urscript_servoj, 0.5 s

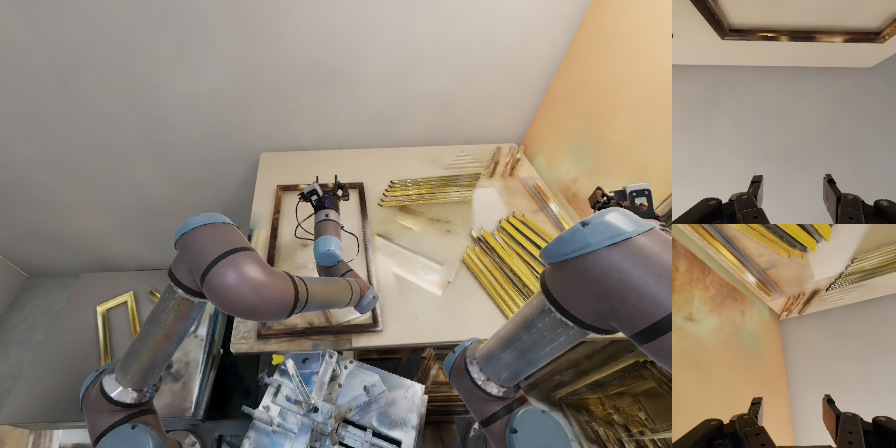R joints 24 -83 127 -205 -43 -7, 514 -748 357, 93 -30 -22, 33 93 12, 56. L joints 38 -40 88 -227 -38 0, 731 1 259, 100 0 0, 0 100 0, 56. Camera -64 -16 940, 66 -1 -75, -3 -100 -2
servoj([0.4135, -1.4465, 2.2248, -3.5751, -0.7523, -0.1214]) # right
rq_move(91) # right
servoj([0.6597, -0.7041, 1.5407, -3.9606, -0.6555, 0.0006]) # left
rq_move(93) # left

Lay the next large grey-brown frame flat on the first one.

servoj([-0.0382, -1.3294, 2.2429, -3.8506, -0.3835, -0.0989]) # right
rq_move(92) # right
servoj([0.6597, -0.7050, 1.5410, -3.9609, -0.6555, 0.0006]) # left
rq_move(92) # left
